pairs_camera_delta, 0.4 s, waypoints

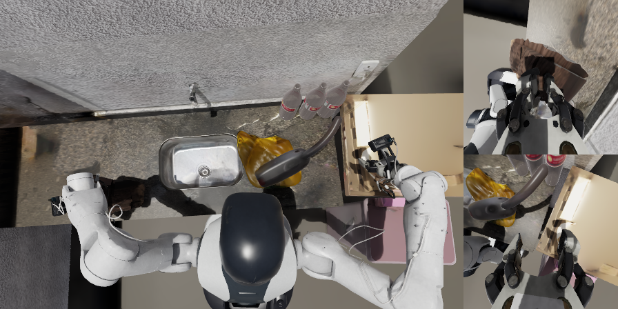R 518 8 1043, -22 -38 90, 92 -38 6, 74. L -570 182 1126, -34 27 90, -26 -95 19, 9. Camera 1357, -6 -19 -98

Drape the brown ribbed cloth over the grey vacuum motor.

R: position x=+0 y=+0 z=+0 grip=+1 | L: position x=-1 y=+0 z=-2 rotation rx=+0.1 ry=-0.4 rz=+0.1 grip=-9
